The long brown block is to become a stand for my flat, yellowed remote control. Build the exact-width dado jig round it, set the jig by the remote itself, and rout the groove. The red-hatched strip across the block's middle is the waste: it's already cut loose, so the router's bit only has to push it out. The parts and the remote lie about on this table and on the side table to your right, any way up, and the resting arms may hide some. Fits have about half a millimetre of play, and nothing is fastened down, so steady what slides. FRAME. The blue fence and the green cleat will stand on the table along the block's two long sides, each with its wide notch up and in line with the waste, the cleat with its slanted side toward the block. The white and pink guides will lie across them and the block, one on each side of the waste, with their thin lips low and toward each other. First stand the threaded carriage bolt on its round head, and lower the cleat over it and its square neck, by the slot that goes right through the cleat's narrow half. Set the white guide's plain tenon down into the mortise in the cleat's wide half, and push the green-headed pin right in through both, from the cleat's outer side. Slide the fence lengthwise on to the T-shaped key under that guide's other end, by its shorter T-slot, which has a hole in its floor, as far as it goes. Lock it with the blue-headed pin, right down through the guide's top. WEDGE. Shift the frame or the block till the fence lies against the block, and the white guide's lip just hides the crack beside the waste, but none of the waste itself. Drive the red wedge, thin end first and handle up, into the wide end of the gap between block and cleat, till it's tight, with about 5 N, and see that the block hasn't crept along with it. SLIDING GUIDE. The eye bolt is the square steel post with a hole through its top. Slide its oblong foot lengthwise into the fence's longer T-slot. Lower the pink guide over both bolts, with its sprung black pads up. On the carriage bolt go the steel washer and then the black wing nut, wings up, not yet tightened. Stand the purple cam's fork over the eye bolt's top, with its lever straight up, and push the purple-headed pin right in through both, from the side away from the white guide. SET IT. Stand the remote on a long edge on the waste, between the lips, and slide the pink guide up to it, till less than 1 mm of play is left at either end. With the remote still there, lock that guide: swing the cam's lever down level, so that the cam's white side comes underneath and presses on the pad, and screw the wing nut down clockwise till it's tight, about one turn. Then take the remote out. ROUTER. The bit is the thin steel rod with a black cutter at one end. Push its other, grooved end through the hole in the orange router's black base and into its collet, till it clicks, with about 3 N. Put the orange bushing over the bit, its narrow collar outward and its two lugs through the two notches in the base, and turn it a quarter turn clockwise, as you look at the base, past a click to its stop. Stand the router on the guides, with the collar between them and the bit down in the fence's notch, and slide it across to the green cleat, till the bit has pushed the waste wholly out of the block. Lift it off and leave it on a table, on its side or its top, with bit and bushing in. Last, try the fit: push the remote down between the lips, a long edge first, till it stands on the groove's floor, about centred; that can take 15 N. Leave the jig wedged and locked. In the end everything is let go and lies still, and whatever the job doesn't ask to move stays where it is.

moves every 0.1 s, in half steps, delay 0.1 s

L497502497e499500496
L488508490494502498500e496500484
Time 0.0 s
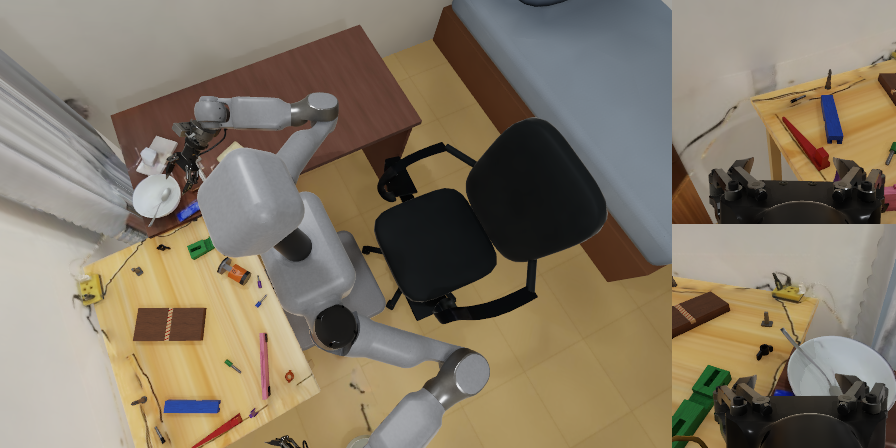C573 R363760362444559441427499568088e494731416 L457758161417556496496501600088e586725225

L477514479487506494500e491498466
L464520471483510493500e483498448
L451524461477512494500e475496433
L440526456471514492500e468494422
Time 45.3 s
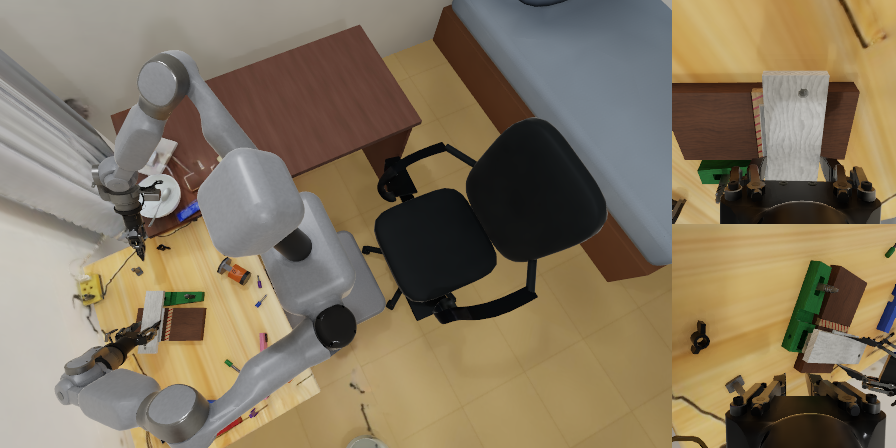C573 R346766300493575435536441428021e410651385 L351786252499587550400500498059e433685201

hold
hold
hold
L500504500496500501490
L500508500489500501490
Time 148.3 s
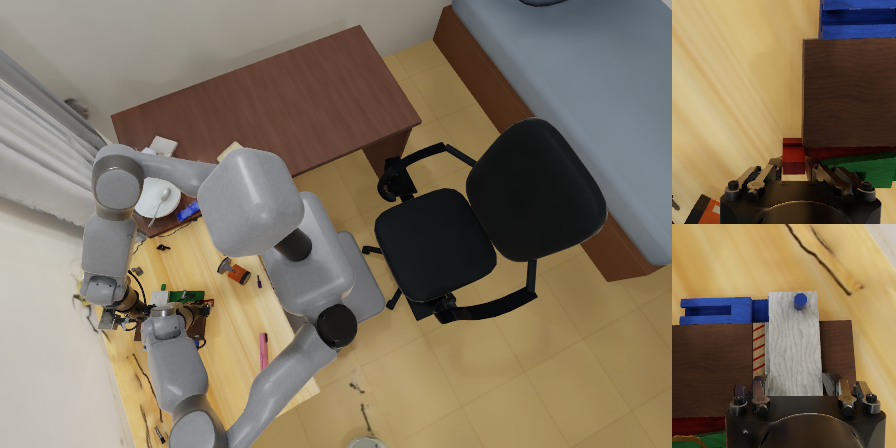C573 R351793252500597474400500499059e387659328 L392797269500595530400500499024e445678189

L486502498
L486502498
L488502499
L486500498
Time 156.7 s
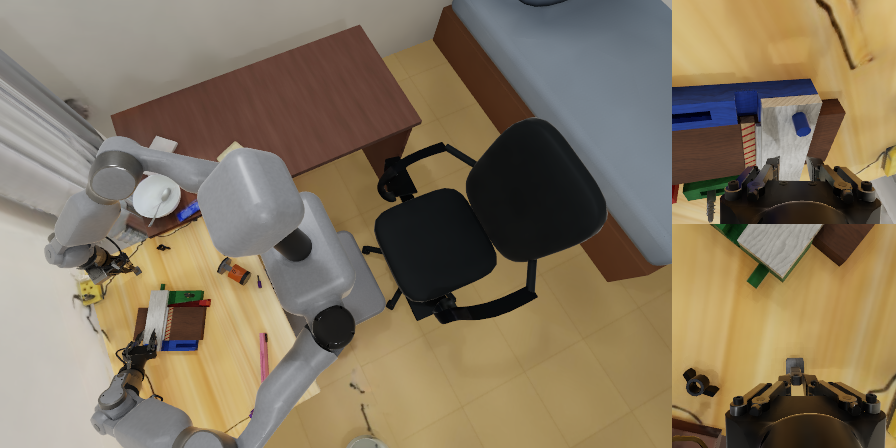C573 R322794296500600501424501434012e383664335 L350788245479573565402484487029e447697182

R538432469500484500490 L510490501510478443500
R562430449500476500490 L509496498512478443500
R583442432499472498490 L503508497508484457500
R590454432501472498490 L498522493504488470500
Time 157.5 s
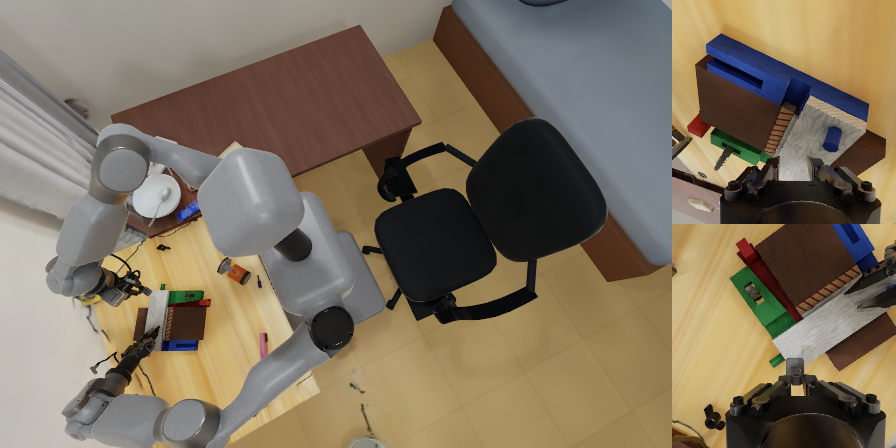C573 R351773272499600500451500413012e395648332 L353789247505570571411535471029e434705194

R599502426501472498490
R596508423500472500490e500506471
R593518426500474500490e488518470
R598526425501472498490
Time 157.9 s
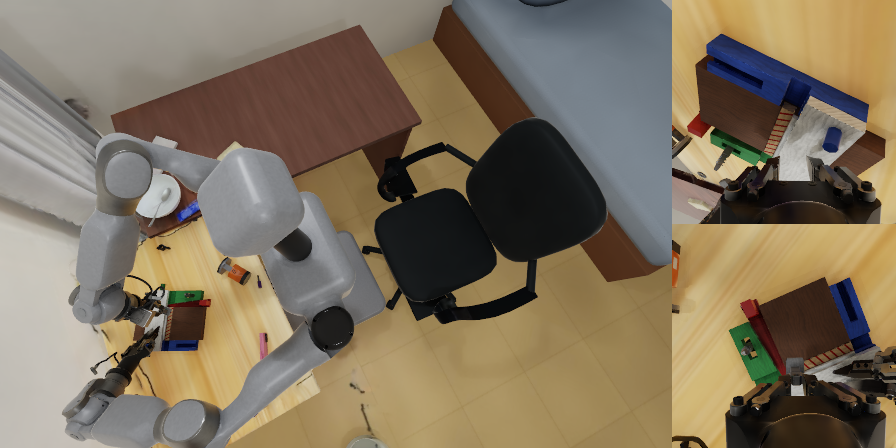C573 R368774258499600500467500406012e397648326 L353789246505570571411535471029e434705194

R591536426501472498490
R587542427501472498490e480542445
R572548435501474498490e467556454
R562550441501476498490
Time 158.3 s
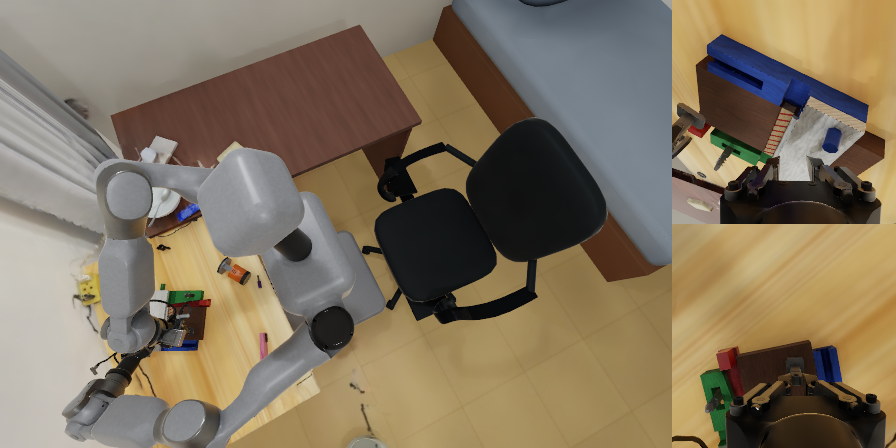C573 R387783241500600500489500401012e394655315 L353789246505570571411535471029e434704194

R540548455500482500490
R522542465500484500490e472554474
R502532480500488500490e462560496
R496528486499494498490
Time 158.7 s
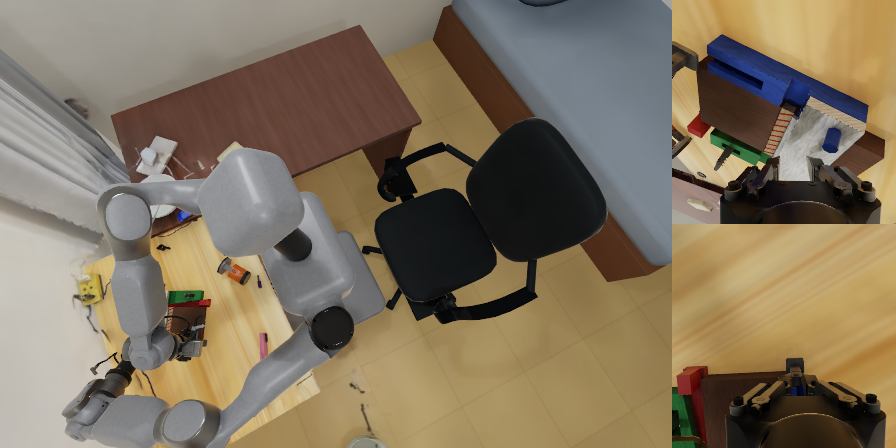C573 R392791234499600500500500400012e391663308 L353789246505570571411535471029e434704194

R491514493
R498504499e491514502
Re493510502
hold
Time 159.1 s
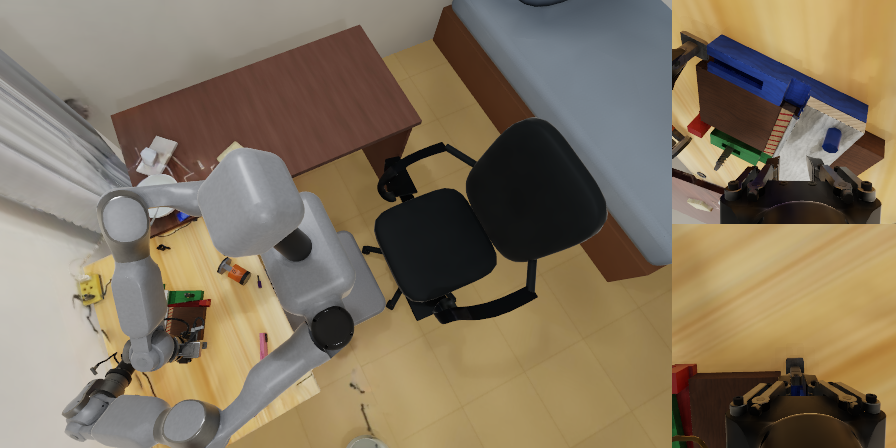C573 R391793232499600499502499400012e387668308 L353789246505570571411535471029e434704194

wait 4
L500504500
L500512500
L500518500
L500518500
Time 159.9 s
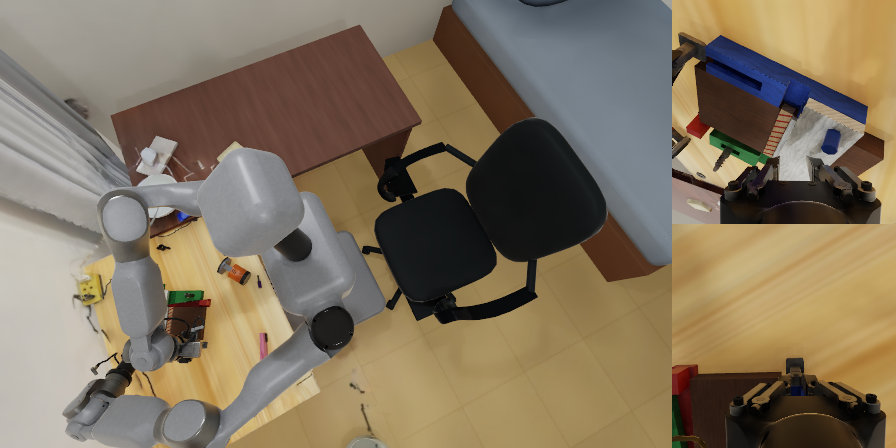C573 R391793233500600500502500400012e387668308 L353790246504570571411535470029e434705194

L500512500
L500512500
L499512502
L499510502
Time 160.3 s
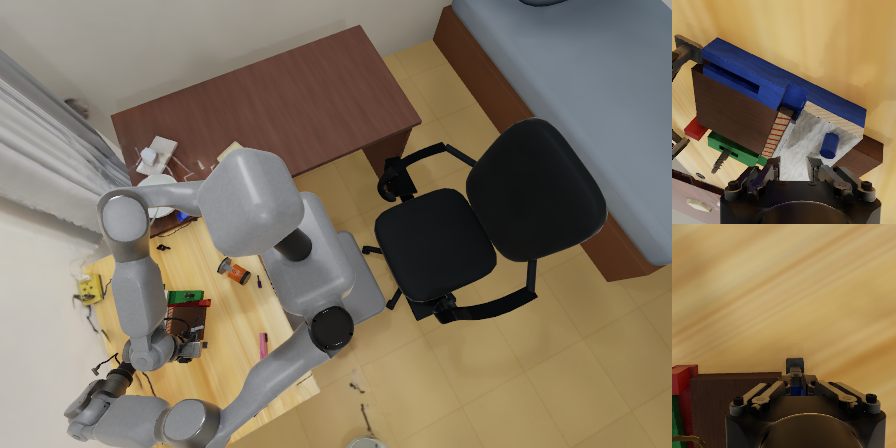C573 R391793233500600500502500400012e387668308 L353790246504570571411535471028e434706194

L502510501
L502510501
L502512501
L502512501
L502512501
L502512501
L502512501
L502512501
L502512501
L502512501
R496500499502500499490 L502512501
R494502500 L502512501
R492500498e477530516 L502512501
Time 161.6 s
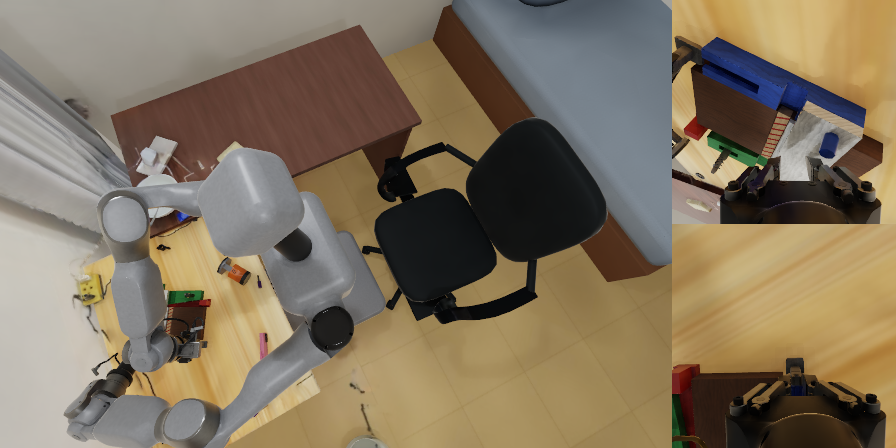C573 R391794233500600501502501400012e386670309 L353790246504570571411535471027e434706194

R492500500e471538523 L502512501
R495500496 L502512501
R495500496 L502512501
R490500497e484524512 L502512501
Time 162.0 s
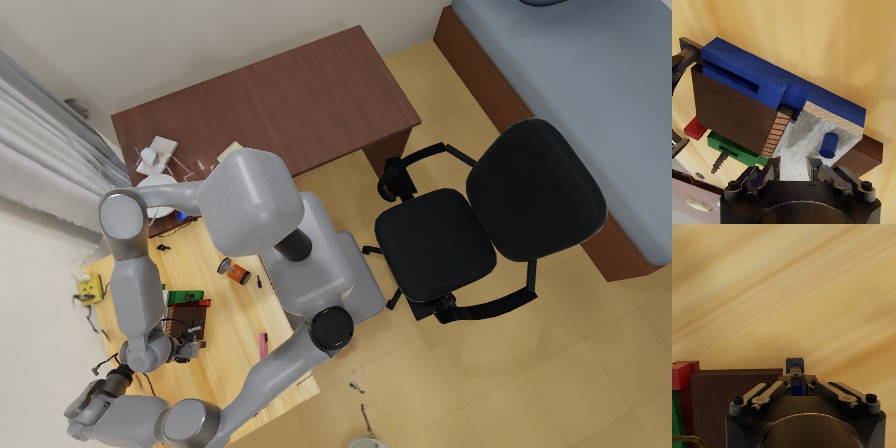C573 R390794233500600501502501400012e383674311 L353790246504570571411535471027e434706194

R490500499e481530517 L502512501
R494500498 L502512501
L502512501
L502512501
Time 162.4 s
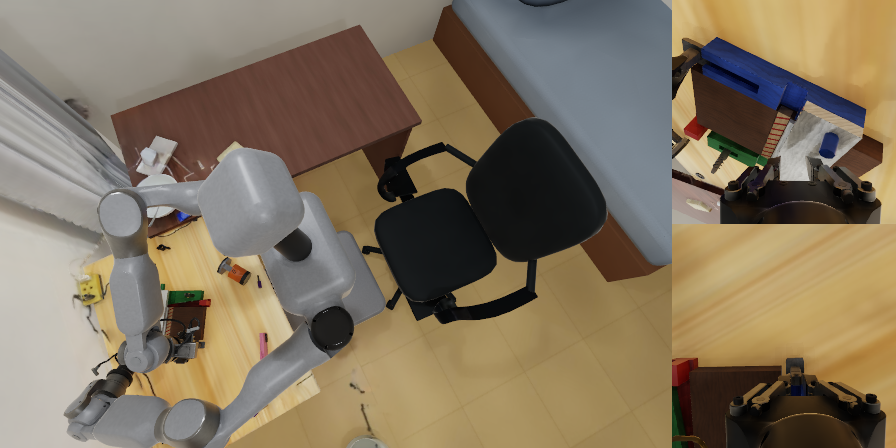C573 R389794233501600501502501400012e381677312 L353790246504570571411535471027e434706194

L502512501
L502512501
L502512501
L502512501
L502512501
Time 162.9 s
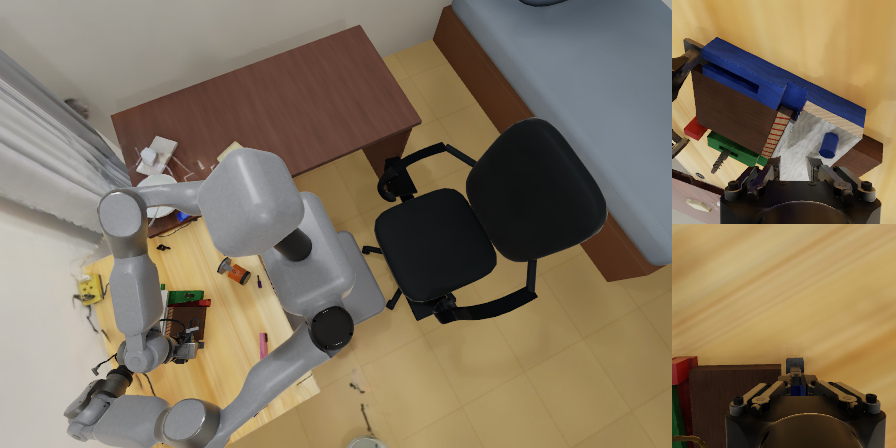C573 R389794233500600501502501400012e381677313 L353790246504570571411535471027e434706194

L502512501
R489500501 L502512501
R477500500 L502512501
R471500500 L502512501
R471500500e486526513 L502512501
R473500501e484530514 L502512501
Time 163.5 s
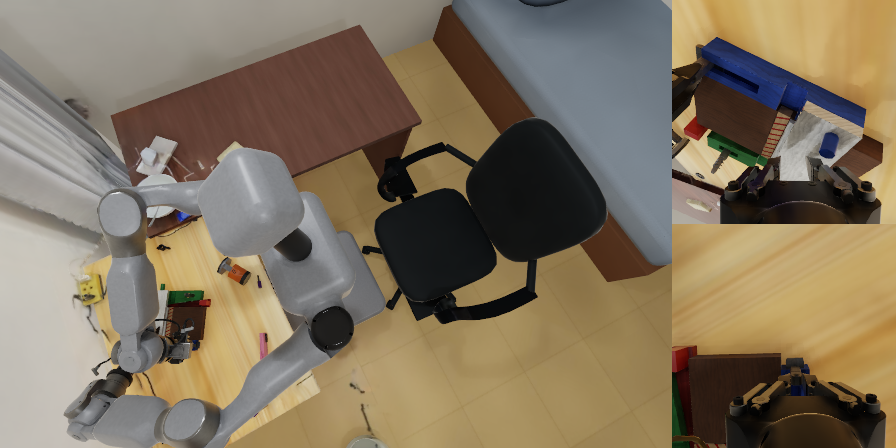C573 R384793233500600501502501400012e380678313 L353790246504570571411535471027e434706194

R475502499 L502512501
R473500499 L502512501
R471500498 L502512501
R481500501 L502512501
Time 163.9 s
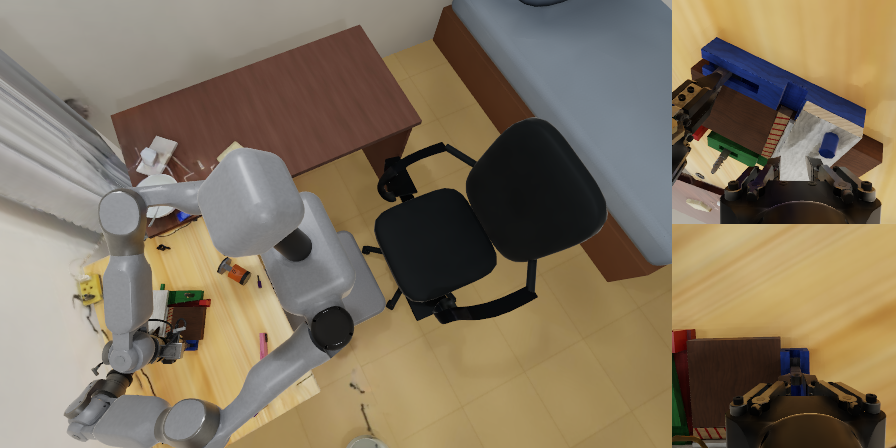C573 R379794232500600501502501400012e378682315 L353790246504570571411535471027e434706194

R492500500 L502512501
R498500499e494514507 L502512501
R498500499e493516509 L502512501
R500500500 L502512501
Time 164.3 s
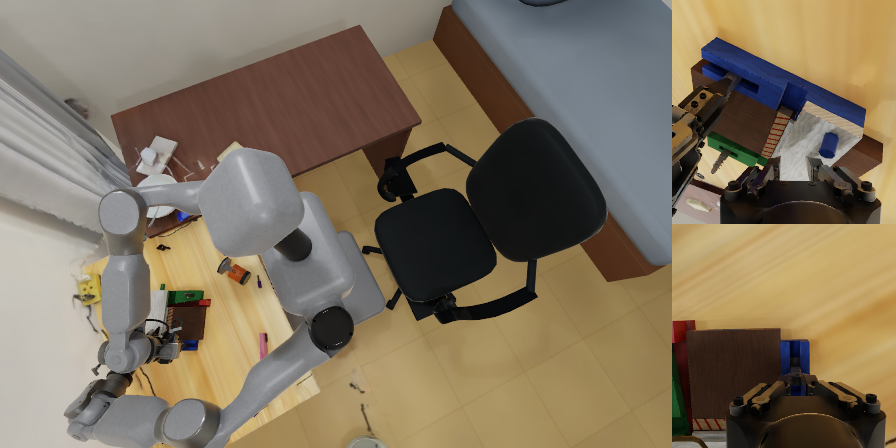C573 R377794232500600501502501400012e378684315 L353790246504570571411535471027e434706194

L502512501
L502512501
L502512501
L502512501
L502512501
L502512501
L502512501
R500500500500500500514 L502512501
L502512501
L502512501
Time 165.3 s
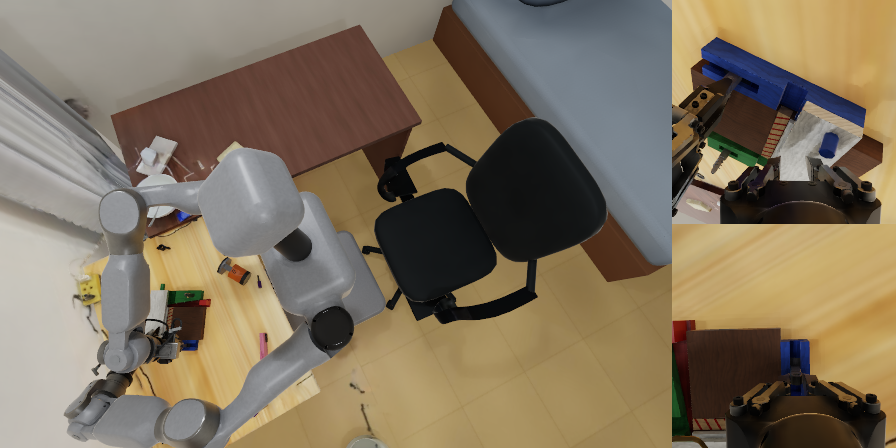C573 R377794233500600501502501400021e377685316 L353790246504570571411535471027e434706194

R500500500500500500494 L502512501
R500500500500500500491 L502512501
R500500500500500500494 L502512501
L502512501
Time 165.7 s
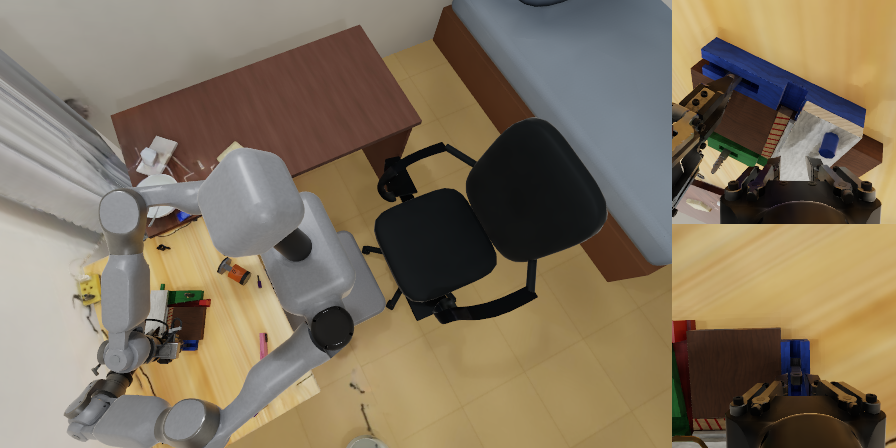C573 R377794233500600501502501400017e377685316 L353790246504570571411535471027e434706194

L502512501
L502512501
L502512501
L502512501
L502512501
L502512501
L502512501
L502512501
L502512501
L502510501
L502510501
R500490500500500500540 L502512501
R500478500500500500540 L502512501
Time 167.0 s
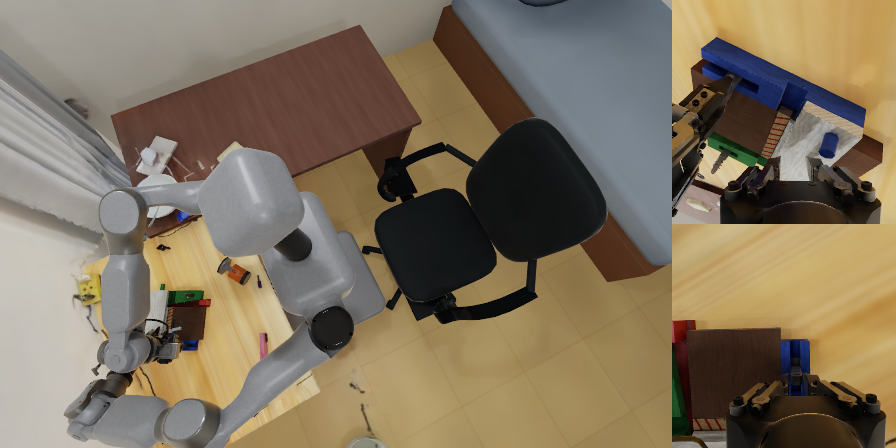C573 R377793233500600501502501400022e377684316 L353790246504570571411535471027e434706194

R501464498500500500540 L502510501
R501460498500498500527 L502510501
R501450498496498499515 L501498498
R502444499494498498506 L502486494
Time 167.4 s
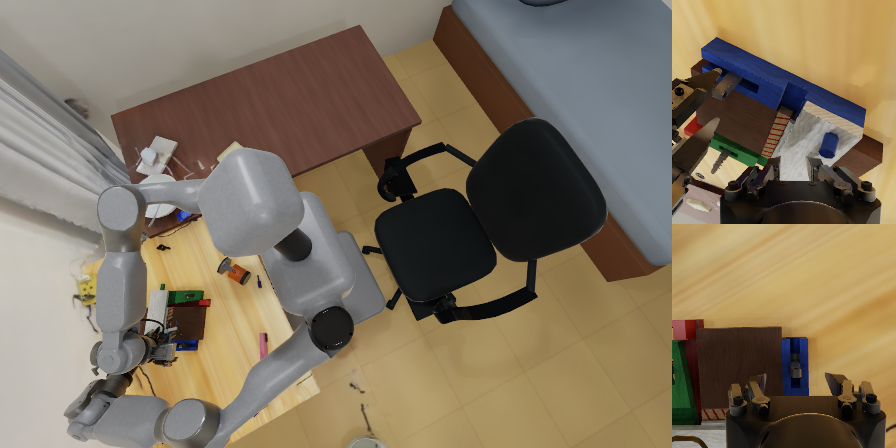C573 R377786233500600501502501400069e378681318 L353790246504570571411535471027e434705194

R510424503489496495500 L508464486496502501500
R517410505484492489500 L514448479495504503500
R523398508475490487500e509450581 L549446466490506506500
R533398509469490485500e511452594 L583454457484508506500
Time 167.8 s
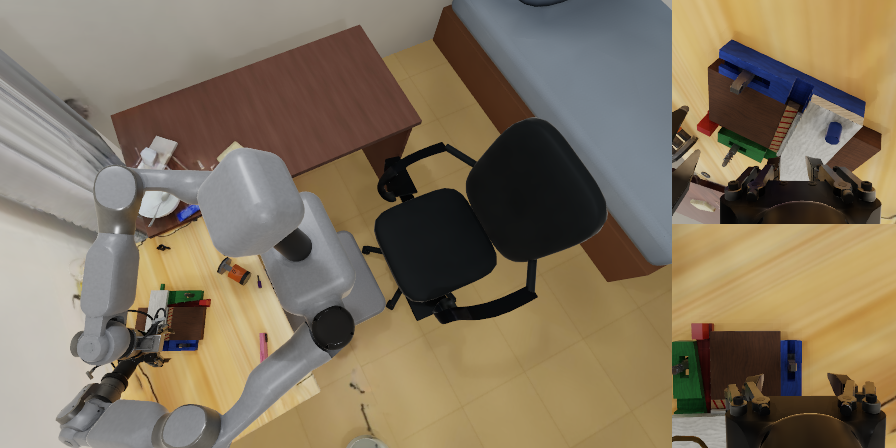C573 R380768233508599488506488401072e378675331 L357782241504573568410532471027e440697189

R543404510464488482500 L607464453484510506500
R552412506460484479500 L613474459486510506500
R547464494469488483500 L618484458486510504500
R538512482480492490500 L618484458486510506500e601434464
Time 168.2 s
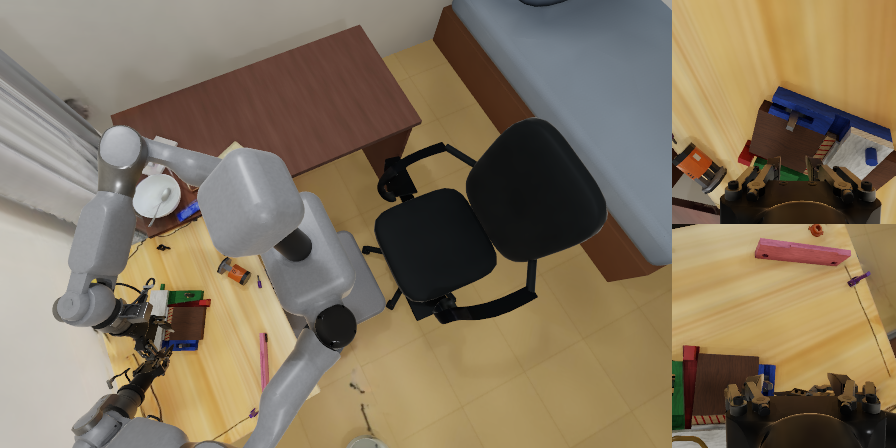C573 R387751234522591464510462408072e379673348 L379777230504581558407524472027e459683177

R527526491493494494500 L617488460486510506500e603438473
R511508499 L620492457484510506500
L620494459484510506500
L619494460486510506500
